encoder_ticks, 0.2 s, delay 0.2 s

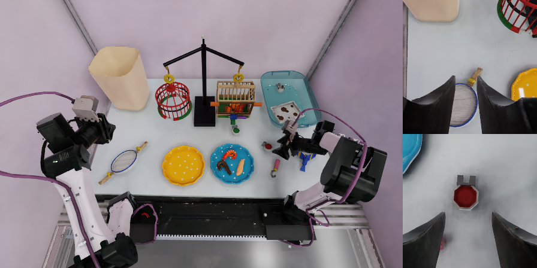R joints -26 92 43 -33 -56 -80, 286 -304 55, 45 72 -53, 85 -53 0, 55. L joints 30 47 58 -43 33 18, 249 353 284, 90 -12 -42, -13 -99 1, 25. Camera -123 9 849, 51 3 -86, 1 -100 -3
1750,3090,2543,1670,1407,1140,55,2385,2585,2708,1562,2418,2248,25

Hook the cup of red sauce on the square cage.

1800,3083,2469,1850,1422,1277,56,2385,2585,2708,1563,2416,2248,25
